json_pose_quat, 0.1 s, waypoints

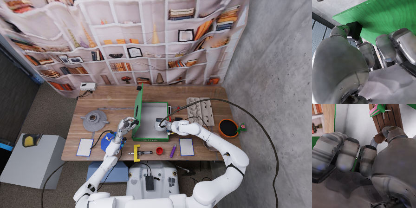R 502 -77 176, 49 -21 -85, -37 -93 1, 16, tips -46 -150 229, -45 -173 229, -19 -137 132, 1 -142 128, 18 -151 119. L 468 107 332, -6 -94 34, 100 -6 0, 16, tips -75 152 219, -76 177 220, -42 139 132, -21 145 131, -2 149 119. Camera 58 -13 1304, 49 -2 -87, -1 -100 1
{"right": {"position": [0.502, -0.077, 0.176], "rotation": [0.058, 0.944, -0.180, 0.270], "gripper": 0.016, "thumb": [-0.046, -0.150, 0.229], "index": [-0.045, -0.173, 0.229], "middle": [-0.019, -0.137, 0.132], "ring": [0.001, -0.142, 0.128], "little": [0.018, -0.151, 0.119]}, "left": {"position": [0.468, 0.107, 0.332], "rotation": [0.562, 0.420, 0.395, -0.594], "gripper": 0.016, "thumb": [-0.075, 0.152, 0.219], "index": [-0.076, 0.177, 0.220], "middle": [-0.042, 0.139, 0.132], "ring": [-0.021, 0.145, 0.131], "little": [-0.002, 0.149, 0.119]}}

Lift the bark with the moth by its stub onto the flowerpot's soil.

{"right": {"position": [0.507, -0.121, 0.198], "rotation": [0.057, 0.943, -0.179, 0.275], "gripper": 0.000, "middle": [-0.019, -0.138, 0.131]}, "left": {"position": [0.468, 0.106, 0.332], "rotation": [0.562, 0.421, 0.392, -0.594], "gripper": 0.000}}
